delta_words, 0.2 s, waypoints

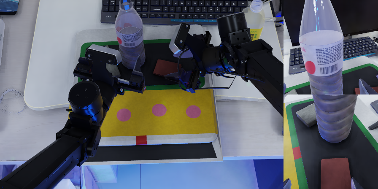R 32 781 542, -80 54 26, 33 3 94, 67. L -92 724 537, 33 4 94, 94 0 -33, 87. Camera 939, -5 86 51, 100 6 0

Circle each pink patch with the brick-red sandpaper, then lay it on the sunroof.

R right 12 up 3 near 19 tipaway 0 close 1 L left 6 up 3 near 17 tipaway 1 open 1
